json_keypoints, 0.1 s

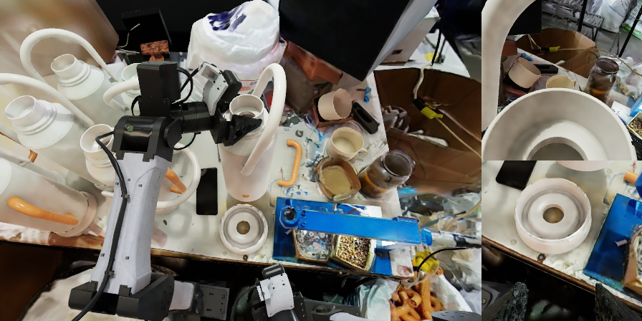R 82 -21 193, 65 29 -71, 40 -92 0, 47. L 403 51 397, 43 -84 -32, -87 -48 10, 71. Camera 102 11 781, 43 10 -90, 12 -99 -6
{"right": {"points": [4.1, -55.3, 277.9, 68.4, 9.6, 193.2, 95.1, -51.5, 192.9]}, "left": {"points": [350.7, 151.9, 436.0, 362.8, 28.7, 401.8, 442.3, 73.0, 392.7]}}

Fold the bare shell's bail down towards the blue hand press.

{"right": {"points": [3.9, -55.1, 277.7, 68.0, 10.3, 193.1, 95.1, -51.8, 192.7]}, "left": {"points": [270.9, 151.0, 469.1, 317.0, 41.9, 437.6, 358.0, 71.4, 435.6]}}
